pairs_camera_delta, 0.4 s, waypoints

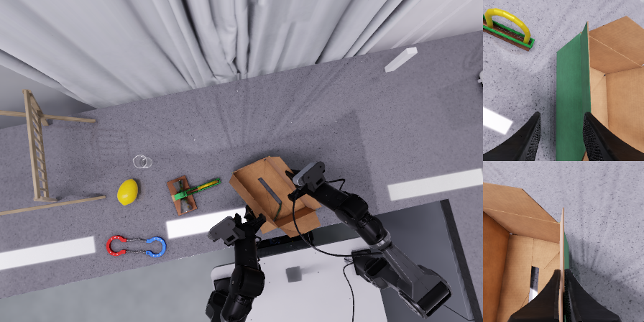R 157 40 724, -57 -36 74, 74 -62 26, 3. L 5 161 696, -3 -50 86, 74 -60 -32, 38. Camera 867, 0 -8 -100

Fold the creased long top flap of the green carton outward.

R: position x=-5 y=+2 z=+8 rotation rx=-5.3 ry=-5.6 rz=+0.0 grip=-3 | L: position x=-10 y=-15 z=-23 rotation rx=+3.0 ry=+0.1 rz=-4.2 grip=+1
